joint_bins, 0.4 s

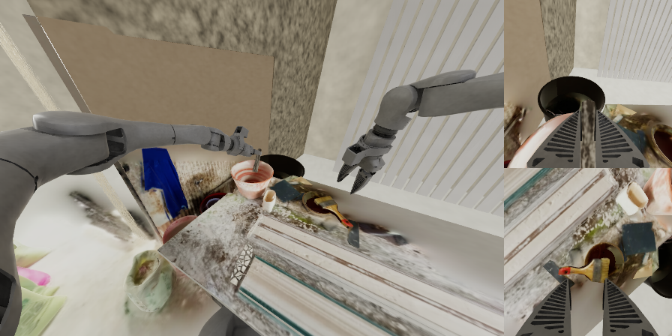R joints 101 -65 -158 -107 17 -7 66, 510 -370 256, 17 0 -99, 93 34 16, 60. L joints -44 37 108 -77 -105 16 2, 789 -12 260, 65 -56 -51, -58 -80 13, 24. Base. Camera 45 26 638, 84 -1 -54, 0 -100 1

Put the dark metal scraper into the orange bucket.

128 128 128 128 128 128 128 127 167 95 132 187 142 102 107 43 128 128 128
